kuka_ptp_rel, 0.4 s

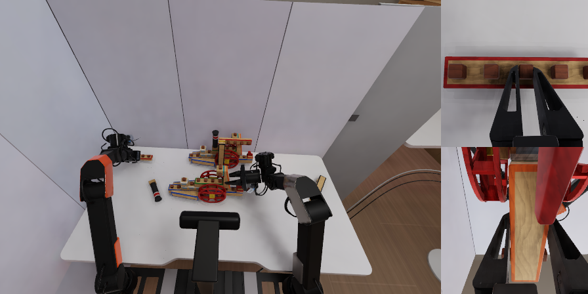R joints 17 116 -68 -13 68 144, 360 -55 130, 0 97 -24, -100 0 1, 31. L joints 13 129 -97 14 -10 9, 545 436 48, 67 0 -75, 1 -100 1, 13. Camera -100 -13 808, 70 -1 -72, 3 -100 4

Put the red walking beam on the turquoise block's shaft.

R: GRIP(0.0)
L: PTP_REL {A1 4.32, A2 -7.91, A3 13.64, A4 -1.23, A5 -8.75, A6 11.55}
L: GRIP(0.0)
